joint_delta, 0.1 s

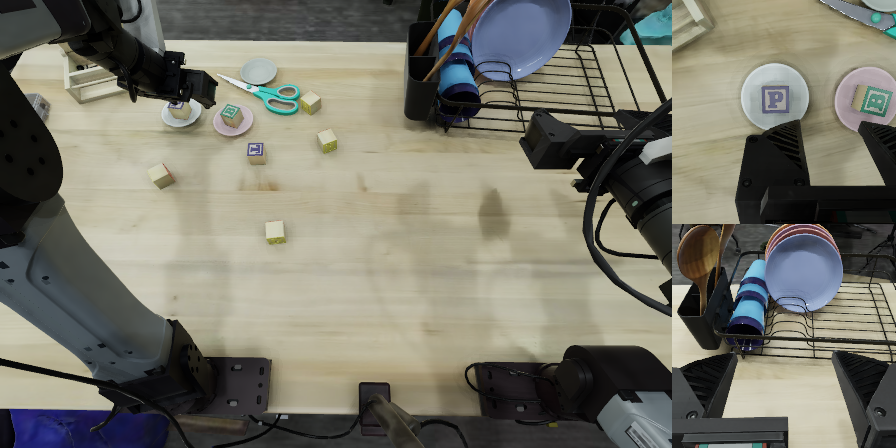R joints 1 35 22 -3 0 0, 309 -244 221, 97 1 -25, 1 -100 0, 92. L joints 15 113 86 -39 12 21, 468 329 78, 43 -10 -90, -16 -99 4, 60. Camera 20 56 526, 41 1 -91, 2 -100 0

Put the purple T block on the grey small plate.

R500500500500500500501 L453410406535448407501
